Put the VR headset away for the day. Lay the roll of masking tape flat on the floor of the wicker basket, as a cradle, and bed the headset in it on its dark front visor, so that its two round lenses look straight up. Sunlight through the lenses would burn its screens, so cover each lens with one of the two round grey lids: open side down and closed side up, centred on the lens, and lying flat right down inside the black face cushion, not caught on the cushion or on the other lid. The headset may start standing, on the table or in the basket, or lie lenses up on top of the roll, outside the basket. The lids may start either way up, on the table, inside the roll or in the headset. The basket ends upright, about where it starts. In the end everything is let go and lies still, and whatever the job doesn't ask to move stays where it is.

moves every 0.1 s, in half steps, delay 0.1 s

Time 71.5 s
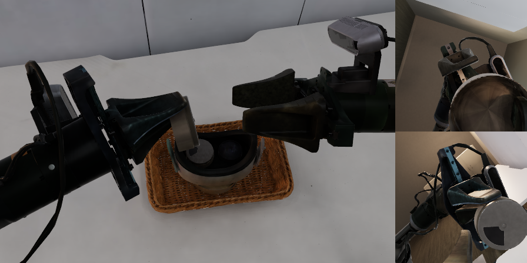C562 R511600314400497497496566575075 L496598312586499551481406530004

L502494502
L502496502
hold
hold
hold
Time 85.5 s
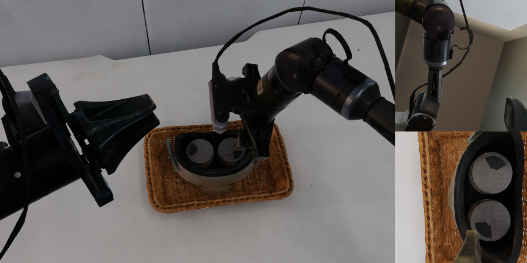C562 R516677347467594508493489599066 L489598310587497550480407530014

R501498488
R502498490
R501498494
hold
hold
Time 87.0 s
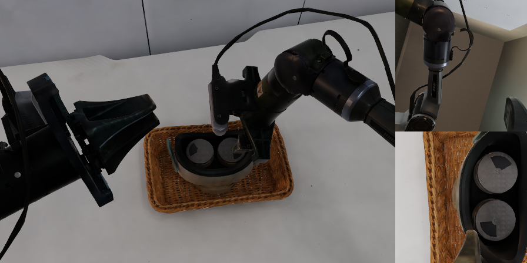C562 R516677346468594507493490599066 L489598310587497550480407530014

hold
hold
hold
hold
hold
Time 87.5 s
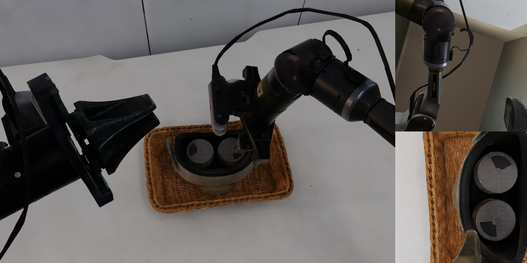C562 R516677346468594507493490599066 L489598310587497550480407530014

done
